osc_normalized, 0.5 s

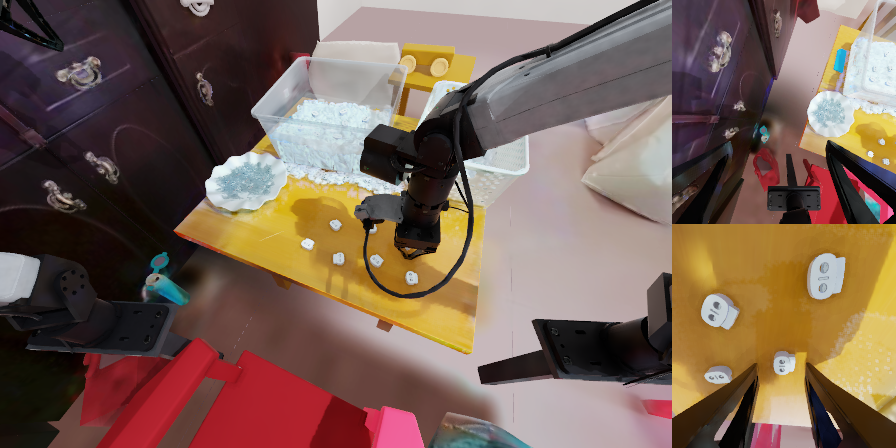R 170 -113 16, -1 -2 -100, 99 -17 -1, 48. L 280 445 318, 50 2 -87, 0 -100 -2, 98. Camera -83 0 424, 59 6 -81, 5 -100 -3

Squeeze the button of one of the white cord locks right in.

[-0.015, -0.021, 0.005, -0.021, 0.021, 0.024, 0.11, 0.000, 0.000, 0.000, 0.000, 0.000, 0.000, -1.00]
